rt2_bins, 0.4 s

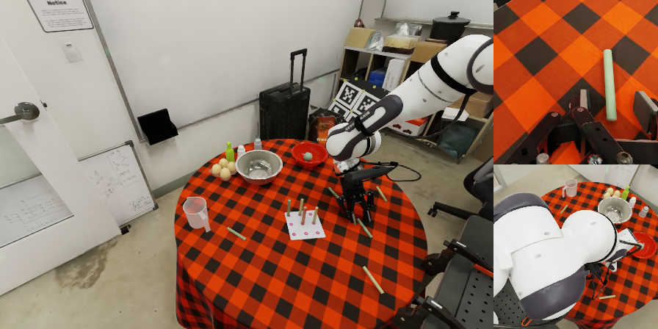R 435 -126 15, -61 36 -70, 51 86 -1, 50. Camera 304 512 709, 59 -52 -62, -69 -73 -4

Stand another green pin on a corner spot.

0 128 128 127 129 127 127 226
